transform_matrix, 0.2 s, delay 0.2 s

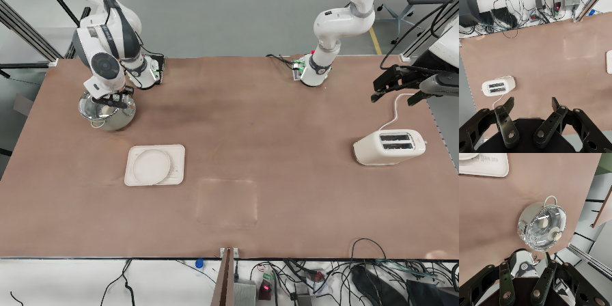R 274 -512 251, -39 -48 -79, 6 -87 49, 66. L 533 448 515, 3 1 -100, -13 -99 -1, 84. Camera 827 29 935, -34 -2 -94, 0 100 -2
right matrix: 0.921 0.062 -0.385 0.274 -0.141 -0.867 -0.478 -0.512 -0.364 0.495 -0.789 0.251; gripper: 0.066
left matrix: 0.992 -0.126 0.030 0.533 -0.126 -0.992 0.009 0.448 0.029 -0.013 -1.000 0.515; gripper: 0.084

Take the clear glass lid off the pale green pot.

right matrix: 0.965 -0.047 -0.259 0.266 -0.110 -0.966 -0.235 -0.572 -0.239 0.256 -0.937 0.276; gripper: 0.070
